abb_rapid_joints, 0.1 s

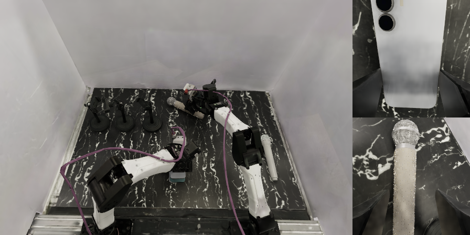R joints 18 144 119 -8 -29 -33, 609 -40 84, 55 68 -48, 83 -49 26, 62. L joints -53 107 73 -40 -20 -52, 252 16 48, 43 -2 -90, 1 -100 3, 71. Camera -82 36 943, 57 -1 -82, 1 -100 2
T_ROB_R: MoveAbsJ [17.7,143.5,118.9,-7.6,-28.8,-33.1], vmax, fine, tool0;
T_ROB_R: g_MoveTo 62.3;
T_ROB_L: MoveAbsJ [-53.4,107.0,73.3,-40.2,-19.6,-51.9], vmax, fine, tool0;
T_ROB_L: g_MoveTo 71.1;

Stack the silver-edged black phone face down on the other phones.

T_ROB_R: g_MoveTo 62.2;
T_ROB_L: MoveAbsJ [-53.9,107.5,71.0,-38.7,-20.4,-51.9], vmax, fine, tool0;
T_ROB_L: g_MoveTo 30.2;
